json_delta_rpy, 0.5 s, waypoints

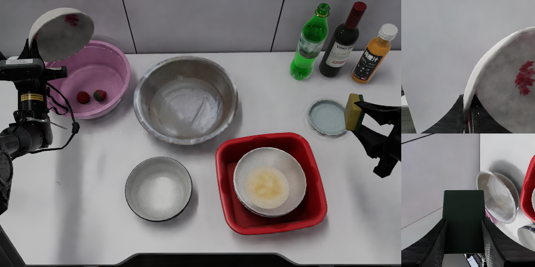R 307 -256 310, 76 50 -42, -52 8 -85, 35. L 537 405 226, 97 18 14, 20 -96 -20, 4. Camera 2 1 846, 45 3 -89, 2 -100 -2

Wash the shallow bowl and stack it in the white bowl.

{"right": {"position": {"x": 0.0, "y": 0.1, "z": 0.1}, "grip": 0.00}, "left": {"position": {"x": -24.0, "y": -45.6, "z": -11.6}, "rotation": {"roll": -10.3, "pitch": 8.0, "yaw": -5.4}, "grip": 0.00}}
